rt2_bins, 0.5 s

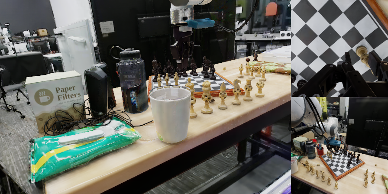R 541 45 117, -1 0 -100, -25 97 0, 36. Camera -72 584 266, 83 -46 -33, -51 -85 -9

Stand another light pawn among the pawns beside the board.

0 133 140 128 128 127 129 153
